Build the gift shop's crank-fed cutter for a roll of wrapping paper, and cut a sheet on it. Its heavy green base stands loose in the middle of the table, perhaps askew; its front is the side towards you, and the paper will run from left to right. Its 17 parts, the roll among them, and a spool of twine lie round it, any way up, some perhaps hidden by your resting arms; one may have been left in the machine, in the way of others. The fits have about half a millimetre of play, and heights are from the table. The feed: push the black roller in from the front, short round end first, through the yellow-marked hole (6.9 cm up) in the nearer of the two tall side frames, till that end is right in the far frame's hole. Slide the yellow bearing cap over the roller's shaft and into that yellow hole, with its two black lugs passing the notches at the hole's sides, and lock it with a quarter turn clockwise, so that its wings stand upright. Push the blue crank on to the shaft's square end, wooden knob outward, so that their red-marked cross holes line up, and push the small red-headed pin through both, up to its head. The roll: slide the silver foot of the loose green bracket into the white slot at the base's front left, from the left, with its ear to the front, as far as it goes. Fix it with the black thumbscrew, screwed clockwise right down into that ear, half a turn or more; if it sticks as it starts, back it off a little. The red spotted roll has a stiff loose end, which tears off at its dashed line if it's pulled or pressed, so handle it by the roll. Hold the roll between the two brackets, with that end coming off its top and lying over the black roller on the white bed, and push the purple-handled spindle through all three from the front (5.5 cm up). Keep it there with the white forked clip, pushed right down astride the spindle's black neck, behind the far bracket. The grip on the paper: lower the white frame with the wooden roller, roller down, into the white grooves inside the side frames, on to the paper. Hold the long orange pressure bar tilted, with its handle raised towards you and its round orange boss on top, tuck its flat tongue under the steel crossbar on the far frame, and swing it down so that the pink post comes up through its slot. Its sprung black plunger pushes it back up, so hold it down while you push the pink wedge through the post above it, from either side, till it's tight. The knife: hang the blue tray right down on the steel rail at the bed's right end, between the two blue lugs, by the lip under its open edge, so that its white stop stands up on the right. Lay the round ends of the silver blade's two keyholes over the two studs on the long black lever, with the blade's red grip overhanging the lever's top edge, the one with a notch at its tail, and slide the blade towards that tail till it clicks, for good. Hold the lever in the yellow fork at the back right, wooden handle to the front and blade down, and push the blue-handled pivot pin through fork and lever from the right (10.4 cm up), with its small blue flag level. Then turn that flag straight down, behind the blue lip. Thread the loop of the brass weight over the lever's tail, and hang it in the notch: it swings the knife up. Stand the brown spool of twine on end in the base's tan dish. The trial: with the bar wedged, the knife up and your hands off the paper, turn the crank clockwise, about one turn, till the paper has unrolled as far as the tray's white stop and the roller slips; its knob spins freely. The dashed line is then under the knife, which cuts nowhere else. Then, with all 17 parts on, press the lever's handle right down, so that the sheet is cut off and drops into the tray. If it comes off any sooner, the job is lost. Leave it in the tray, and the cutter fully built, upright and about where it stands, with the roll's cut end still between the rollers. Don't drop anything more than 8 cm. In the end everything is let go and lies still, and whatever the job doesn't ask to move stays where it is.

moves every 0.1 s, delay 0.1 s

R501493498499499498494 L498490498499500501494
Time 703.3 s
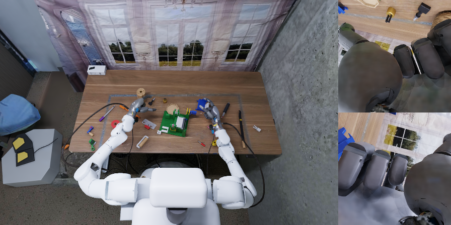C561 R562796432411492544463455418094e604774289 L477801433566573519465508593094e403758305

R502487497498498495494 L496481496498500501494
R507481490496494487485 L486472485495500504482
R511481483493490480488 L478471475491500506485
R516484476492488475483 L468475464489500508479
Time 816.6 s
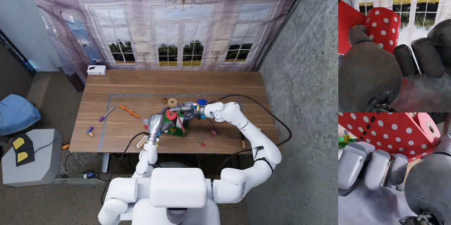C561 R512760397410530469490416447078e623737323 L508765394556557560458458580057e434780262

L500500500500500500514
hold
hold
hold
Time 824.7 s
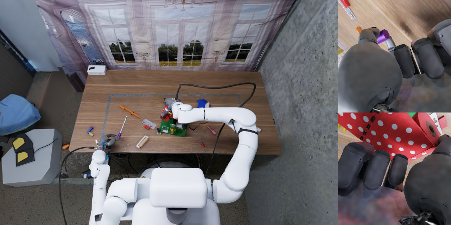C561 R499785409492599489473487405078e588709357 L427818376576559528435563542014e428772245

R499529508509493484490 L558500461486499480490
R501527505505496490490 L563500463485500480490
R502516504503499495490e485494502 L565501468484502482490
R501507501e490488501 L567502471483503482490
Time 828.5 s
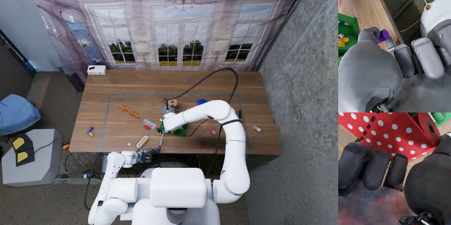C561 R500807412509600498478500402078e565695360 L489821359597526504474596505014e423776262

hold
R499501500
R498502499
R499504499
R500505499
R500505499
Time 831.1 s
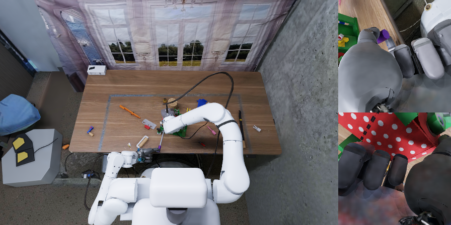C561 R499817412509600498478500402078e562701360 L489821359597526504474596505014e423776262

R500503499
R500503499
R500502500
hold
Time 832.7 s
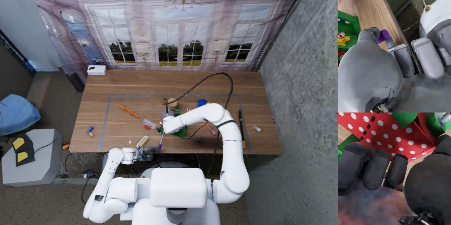C561 R499818412509600497478499403078e561702360 L490820361596526504474596501014e417774268

L500503499
hold
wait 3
R500500499 L499501502
R501500499 L500501503e484489507
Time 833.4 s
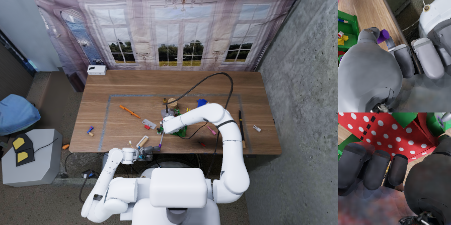C561 R499818412509600497477499403078e561702360 L490821361596527504473596500014e414772269

L500500503e479486509
L501501502
L502501502
L501500503e486489509
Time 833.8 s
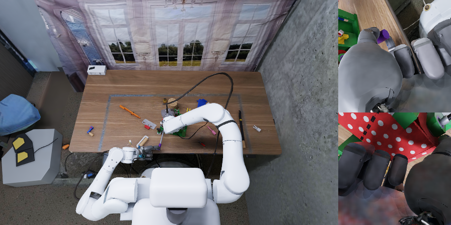C561 R499818412509600497477499403078e561702360 L490821362596527504473596500014e409769272

L501500503e483486510
L501501503
L502500503
L500500502
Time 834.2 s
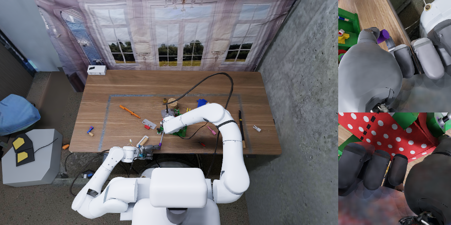C561 R499818412509600497477499403078e561702360 L490821363596527504473596500014e406765274

Le495495504
Le495495503
hold
hold
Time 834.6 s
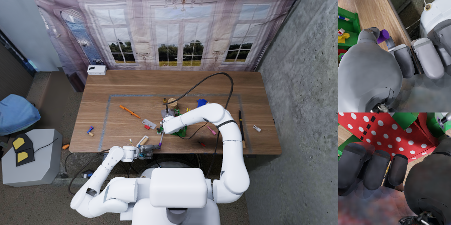C561 R499818412509600497477499403078e562702360 L490821364596527504473596500014e405764275

hold
L501499502
L501499503
L501500503
L501500503e495495506
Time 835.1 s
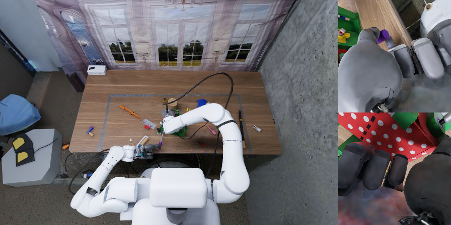C561 R499818412509600497477499403078e562702360 L490821364596527504473596500014e404764276

L501500503e494494507
L501500503
L501500503
L501500503
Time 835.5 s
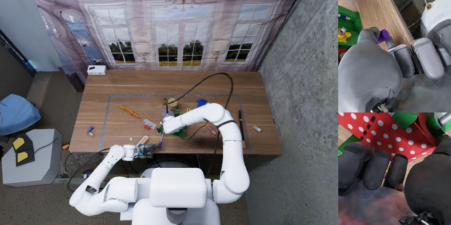C561 R499818412509600497477499403078e562702360 L490821365596527504473596500014e403763278

L501500503
L501500502
L501500504e496496507
L500500500
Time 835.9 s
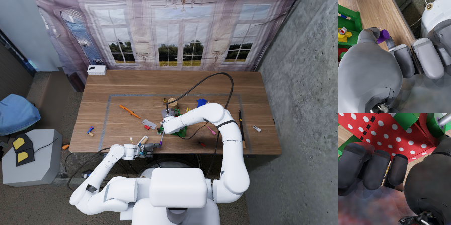C561 R500818412509600497477500403078e562702360 L491821366596527504473596500014e403763279

L500500500
hold
hold
hold
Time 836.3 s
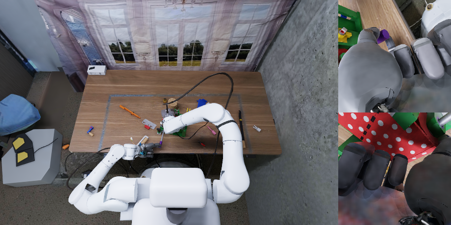C561 R499818412509600497477499403078e562702360 L491821366596527504473596500014e402762280

L500500501
L500500502
L499499502
L499499503
L500499505
L501499508e497497510
L501500507e497496510
L501500507
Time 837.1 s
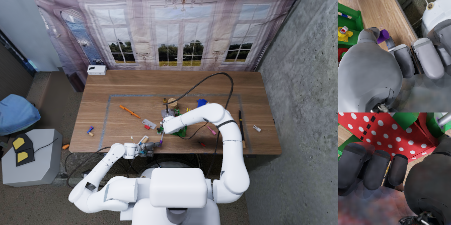C561 R499818412509600497477499403078e562702360 L491821368596527504473596500014e402762282

L501499508
L501499506
L501500507
L501500508
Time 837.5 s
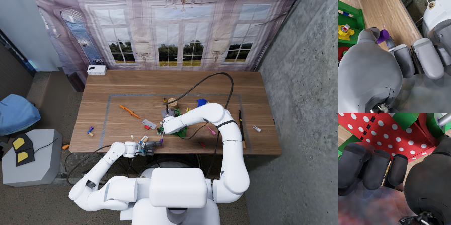C561 R499818412509600497477499403078e562702360 L492821370596527504473596500014e402762285

L501500507e498497509
L501500506e497496510
L501500507
L501499506
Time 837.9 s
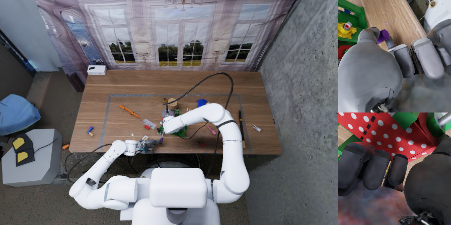C561 R499818412509600497477499403078e562702360 L492821373596527504473596500014e402761287

L501499506
L501500507
L501500506
L501500506e498497509
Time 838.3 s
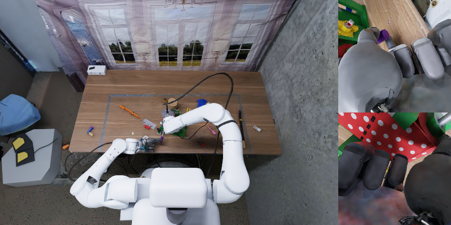C561 R499818412509600497477499403078e562702360 L493821375596527504473596500014e402762290

L502500508e498496511
L501500506
L501500504
L501499504
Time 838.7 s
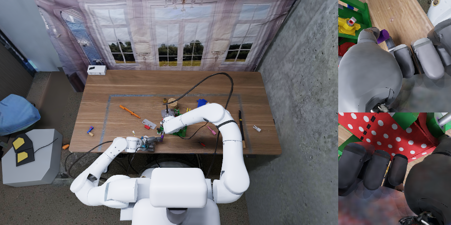C561 R499818412509600497477499403078e562702360 L493821377596527504473596500014e402761292

L501499503
hold
hold
hold
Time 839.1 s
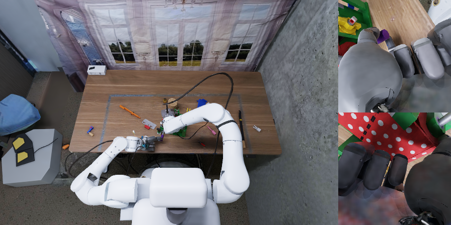C561 R499818412509600497477499403078e562702360 L493821378596527504473596500014e402761293

L500500501
L500500502
L501500502
L501500502
L501500504
L502500506e498496509
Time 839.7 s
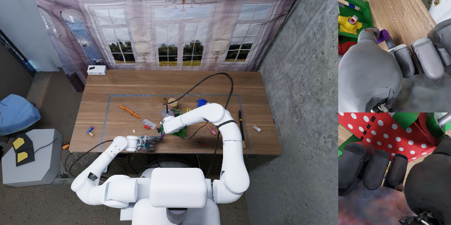C561 R499818412509600497477499403078e562702360 L494821379596527504473596500014e402761294

L501500505e497495509
L501500505
L502500506
L501500505
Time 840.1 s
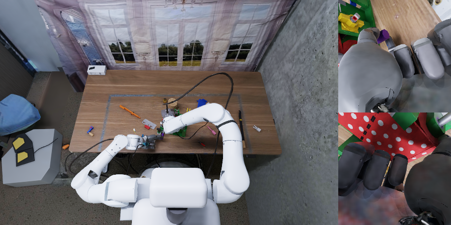C561 R499818412509600497477499403078e562702360 L494821381596527504473596500014e402760296

L501500505
L502500507
L501500506
L501500505e498495508
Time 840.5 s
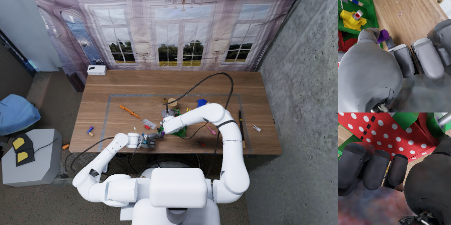C561 R499818412509600497477499403078e562702360 L495821383596527504473596500014e403761298

L501500506e498495509
L501500505
L501500505
L502500507
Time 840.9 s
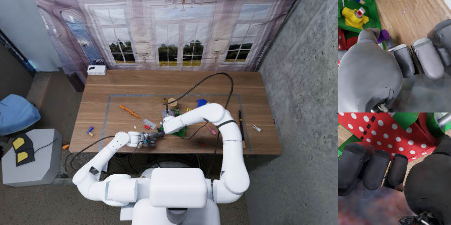C561 R499818412509600497477499403078e562702360 L495821385596527504473596500014e403760301

L501500506
L501500504
L501500503
L501500502e498495505
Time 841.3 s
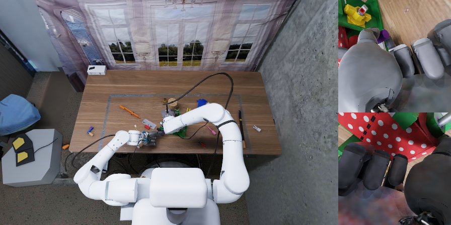C561 R499818412509600497477499403078e562702360 L496821387596527504473596500014e404760303

Le497495504
hold
hold
hold
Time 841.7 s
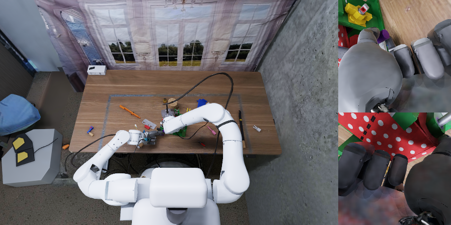C561 R499818412509600497477499403078e562702360 L496821388596527504473596500014e403759304

L500500500
L500500501
L501500502
L501500502
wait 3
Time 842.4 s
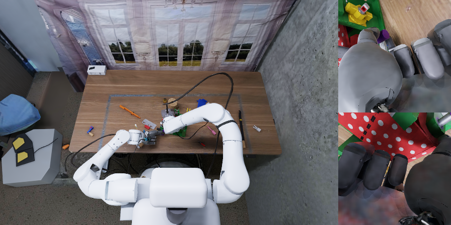C561 R499818412509600497477499403078e562702360 L496821388596527504473596500014e403759304

L501500501
Le498496504
Le498496504
hold
hold
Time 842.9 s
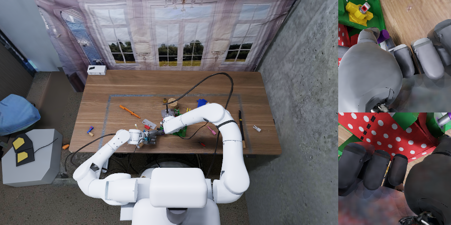C561 R499818412509600497477499403078e562702360 L496821389596527504473596500014e403758305

hold
R500500500500500500515 L500500500500500500514
R500500500500500500515 L500500500500500500513
R500500500500500500514 L500500500500500500511
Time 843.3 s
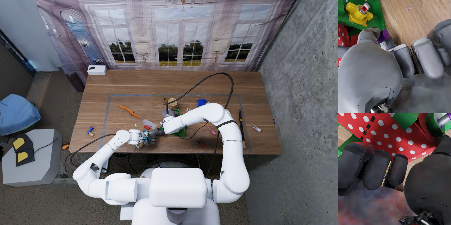C561 R499818412509600497477499403082e562702360 L496821389596527504473596500017e403758305

hold
hold
hold
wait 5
L499500495
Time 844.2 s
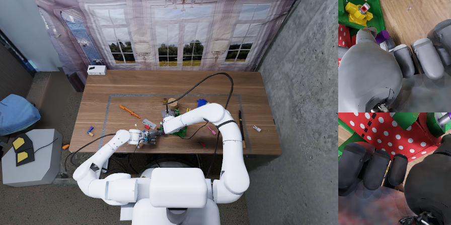C561 R499818412509600497477499403087e562702360 L496821388596527504473596500022e403758304

L498500491
L499501490
L499501491
L499501491
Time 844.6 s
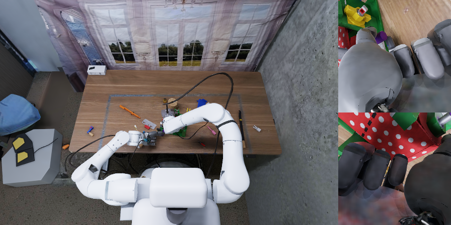C561 R499818412509600497477499403087e562702360 L495821386596527504473596501022e402757303

L499501491
L499501492e494493498
L499501494499501500486e495493500
L501502495499501500486
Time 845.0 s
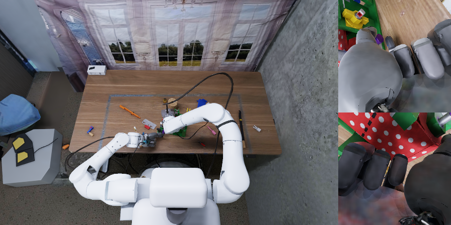C561 R499818412509600497477499403087e562702360 L495821384596527504473596500019e400756301

L502501497500500500485
L501502498500500500493
L500502498
L500502499
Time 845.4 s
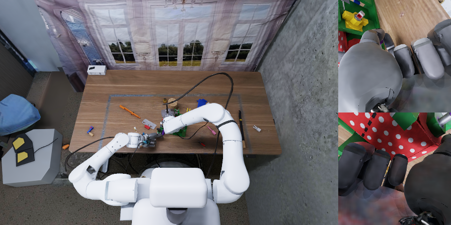C561 R499818412509600497477499403087e562702360 L495821383596526504474596501000e400755301

L500502499
L499502499
L499502499
L499502498
L499502499
L500502499
L500502499
L499502499
L499502499
L499502499
L499502499
L499502499
L500502499
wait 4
L501501501
L501501503
L501500505
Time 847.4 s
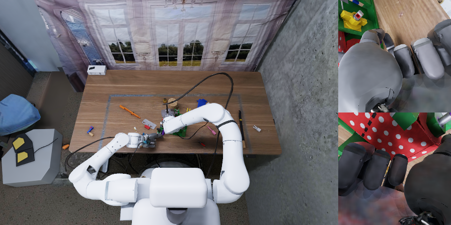C561 R499818412509600497477499403087e562702360 L495821383596526504474596500000e400756302

L501499506
L501499506
L501500506
L501500506
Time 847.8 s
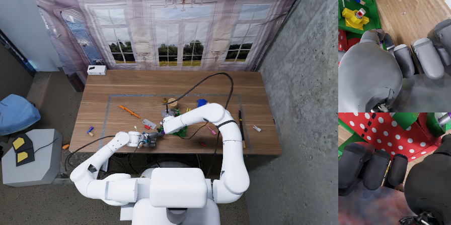C561 R499818412509600497477499403087e562702360 L496821385596527504473596500000e401756304

L501499507e500496508
L501499507e499496508
L500499506
L500499505
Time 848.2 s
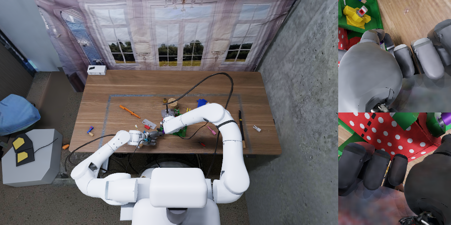C561 R499818412509600497477499403087e562702360 L496822387596527503473596500000e401756305

L500499506
L501498504
L500498502
L500498501
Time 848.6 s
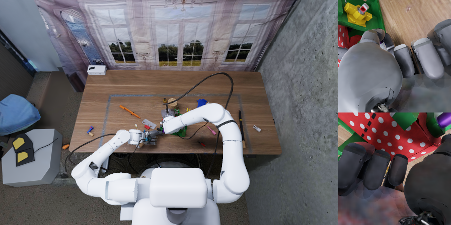C561 R499818412509600497477499403087e562702360 L496822388596527504473596500000e402756306

L500498501
L500499501
L500499501
L500499501
L500498501
L500498501
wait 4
L500499502
L500499502
L501500502
L501500503
L500500503
L500500500
hold
hold
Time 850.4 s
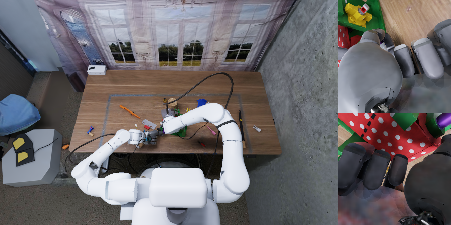C561 R499818412509600497477499403087e562702360 L496821388596527503473596500000e402756307

hold
hold
R499493500 L498499494
R499485500 L495498488
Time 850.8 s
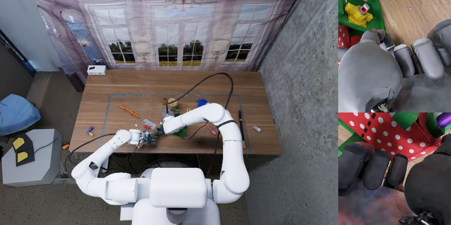C561 R499818412509600497477499403087e562701360 L496821388596527504473596500000e401755306

R498473501 L484493474502504503514
R497465503 L474489463504507506507
R514453504500502498493 L461481472509514513509
R532444505499505495493 L455475484513519517506
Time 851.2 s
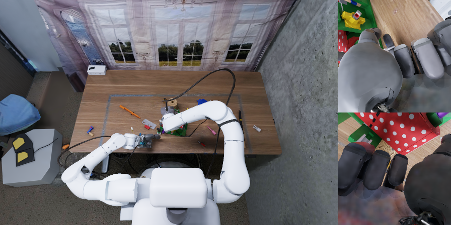C561 R499808411509599496477498403087e564694359 L488817379595533499468594508007e394745300

R554450507498507494489 L450471500516520519509
R562459508498507494493 L451472505515521519507
R574473506498508493492 L452473511514521519509e494462487
R576479505498507493495 L452473516515520518507e498486479
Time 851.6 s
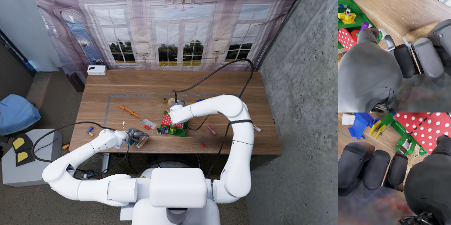C561 R520792412516598491468497405074e574678355 L469806380580557483452579539016e386723296

R578486503497507493492 L450473519515520519510
R578489503497508494495 L442469524518521522508
R578494502498508494494 L443469525517521522506e499511472
R578498502498508494500e526485483 L448473522515519519500e499513475
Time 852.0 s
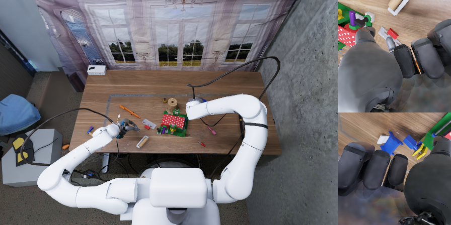C561 R549787413524596485459496409063e587670349 L453797387559578478451556567026e385721290

R578503500497507494493e524490484 L462481516511514514500
R579504501497507493495 L476490510507508508500
R579508499497508494494 L490498503502503503500
R578511499497508494500 L494501501
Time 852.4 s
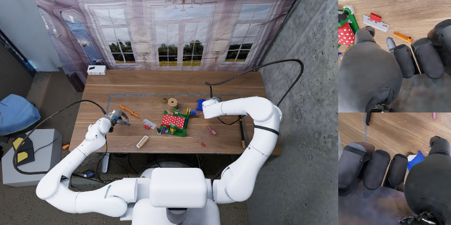C561 R582788413531593478450496414052e598667343 L441789394540590482457536583028e385724283

R579514499497508494494 L497503499e502514498
R578517499497508494500e525515493 L497503499e502517497
R578520497497508494493e526521494 L500502499
R576525495496508495495
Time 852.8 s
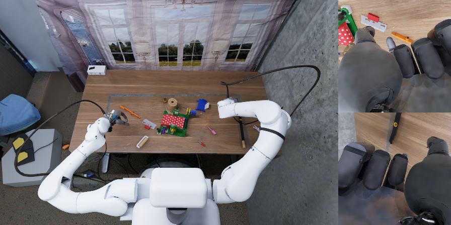C561 R608793414535590473443498418044e605670340 L440789394540590482457536583028e386727283

R574529493496507495500 L498502500
R574530494496507494500e520532498 L498502499e502512498
R572535491496507494500e522540498 L498502499e503515498
R569540489497508495500 L501503499
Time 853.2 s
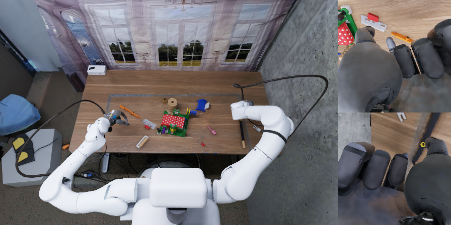C561 R637803412540585466436499423040e611680339 L440789394540590482456536583028e386729283

R560542488497507496500 L500502500
R556542488496506496500 L499502500
R540537487497503497500e512540496 L498502500e502510498
R526531488e514534491 L498502499e503512498
